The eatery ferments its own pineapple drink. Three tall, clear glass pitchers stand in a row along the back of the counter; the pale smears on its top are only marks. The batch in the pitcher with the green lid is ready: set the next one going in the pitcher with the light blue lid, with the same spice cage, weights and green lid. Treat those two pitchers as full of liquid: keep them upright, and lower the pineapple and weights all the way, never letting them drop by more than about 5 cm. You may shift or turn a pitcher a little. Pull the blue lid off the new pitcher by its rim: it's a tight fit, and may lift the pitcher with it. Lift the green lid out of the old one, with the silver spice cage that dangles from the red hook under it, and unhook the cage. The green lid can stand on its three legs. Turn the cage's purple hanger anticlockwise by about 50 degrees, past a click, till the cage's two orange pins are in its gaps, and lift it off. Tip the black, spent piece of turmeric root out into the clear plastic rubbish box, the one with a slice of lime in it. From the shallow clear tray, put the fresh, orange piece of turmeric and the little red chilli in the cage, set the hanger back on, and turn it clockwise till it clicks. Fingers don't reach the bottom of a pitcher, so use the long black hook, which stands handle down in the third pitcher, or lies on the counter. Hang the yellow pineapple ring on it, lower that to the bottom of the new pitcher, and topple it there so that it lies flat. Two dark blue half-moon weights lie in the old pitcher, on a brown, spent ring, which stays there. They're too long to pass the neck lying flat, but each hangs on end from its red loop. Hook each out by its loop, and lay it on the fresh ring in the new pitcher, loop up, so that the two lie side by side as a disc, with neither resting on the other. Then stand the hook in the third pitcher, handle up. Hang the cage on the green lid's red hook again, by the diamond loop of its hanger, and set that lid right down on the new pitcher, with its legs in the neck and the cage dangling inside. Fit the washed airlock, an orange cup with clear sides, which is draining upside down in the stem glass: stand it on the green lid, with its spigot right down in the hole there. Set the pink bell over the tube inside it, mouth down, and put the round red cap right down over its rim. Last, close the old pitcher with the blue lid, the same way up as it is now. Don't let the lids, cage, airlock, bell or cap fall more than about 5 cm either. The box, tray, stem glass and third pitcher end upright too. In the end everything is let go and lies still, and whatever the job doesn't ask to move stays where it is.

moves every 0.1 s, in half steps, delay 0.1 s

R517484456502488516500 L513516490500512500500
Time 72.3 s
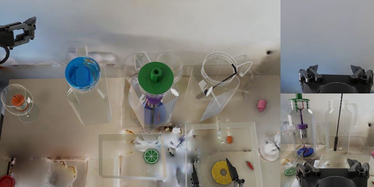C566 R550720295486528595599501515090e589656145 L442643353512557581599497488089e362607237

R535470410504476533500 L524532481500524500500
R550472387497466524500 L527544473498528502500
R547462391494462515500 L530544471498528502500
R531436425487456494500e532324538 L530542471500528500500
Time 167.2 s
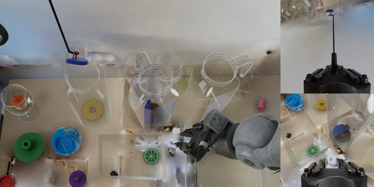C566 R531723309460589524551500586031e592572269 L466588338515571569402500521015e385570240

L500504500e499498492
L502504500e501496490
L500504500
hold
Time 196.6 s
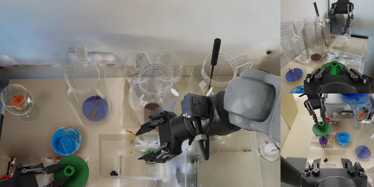C566 R504689295439579493489500599057e589560253 L467697283583542536540499409024e367649179

L505468507
L508464515
L512462520
L508476515
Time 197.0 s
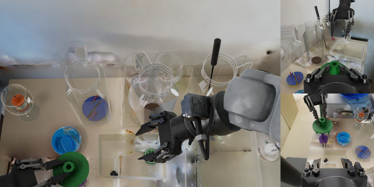C566 R504689295439579493489500599057e589560253 L468691285583543536541498409024e366650180

L503490506
hold
hold
hold
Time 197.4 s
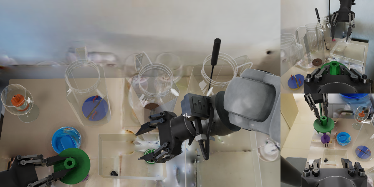C566 R504689295439579493489500599057e589560253 L468690286583542536540499408024e365650182

hold
hold
hold
hold
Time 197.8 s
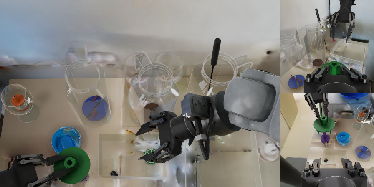C566 R504689295439579493489500599057e589560253 L468690286583542536540499408024e365650182

hold
hold
hold
hold
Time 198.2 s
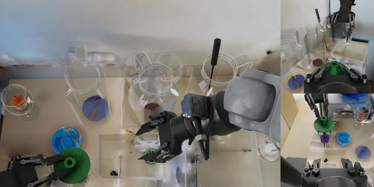C566 R504689295439579493489500599057e589560253 L468690286583542536540499408024e365650182

hold
hold
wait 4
L497488506
L497474512
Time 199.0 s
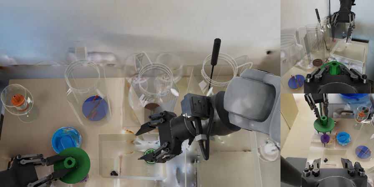C566 R504689295439579493489500599057e589560253 L468689286583542536540499409024e365650183

L495454522500498500490
L495440528500496500490
L500422536
L503408543504496502490
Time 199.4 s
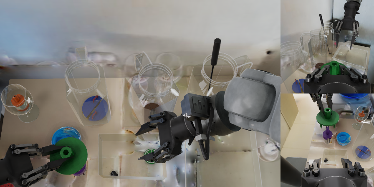C566 R504689295439579493489500599057e589560253 L468677291583542537542497409024e363649189

L506402549
L512402550e470450579
L514406552e474436583
L514408552
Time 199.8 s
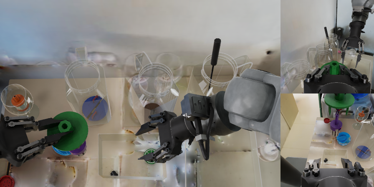C566 R504689295439579493489500599057e589560253 L471660299582542538543498410024e359643202

L515408556
L515408560
L510414568
L505418573502496500490
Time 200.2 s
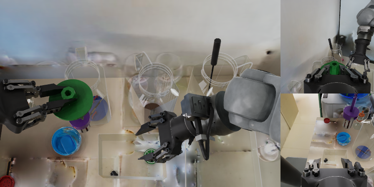C566 R504689295439579493489500599057e589560253 L475642310582543538543498410024e356629219

L496438584500494500490
L491454590502494500490
L488474585500494498490
L485486573500494498490
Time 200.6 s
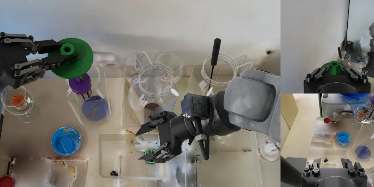C566 R504689295439579493489500599057e589560253 L475630326581542541545499411024e358616231

L485500557498494500490e512462520
L489508545e511464511
L491506523
L493502509
